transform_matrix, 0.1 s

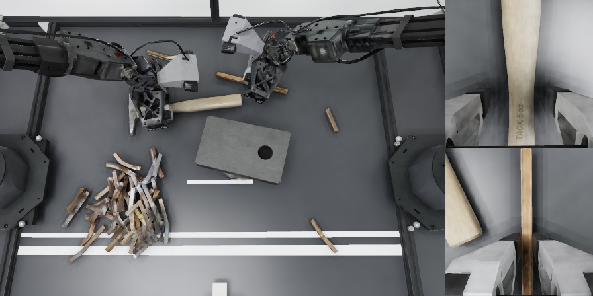R 248 -66 18, 13 37 -92, 96 -28 2, 9. L 179 124 13, 4 -20 -98, -99 -14 -1, 48. Camera -131 -13 704, 29 1 -96, 0 -100 -1
right matrix: 0.247 0.961 0.127 0.248 0.887 -0.277 0.369 -0.066 0.389 0.022 -0.921 0.018; gripper: 0.009
left matrix: 0.136 -0.990 0.041 0.179 -0.970 -0.141 -0.199 0.124 0.203 -0.012 -0.979 0.013; gripper: 0.048

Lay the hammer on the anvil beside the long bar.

right matrix: 0.245 0.962 0.125 0.244 0.888 -0.274 0.370 -0.065 0.390 0.020 -0.921 0.051; gripper: 0.000
left matrix: 0.135 -0.990 0.041 0.179 -0.970 -0.140 -0.200 0.124 0.204 -0.013 -0.979 0.013
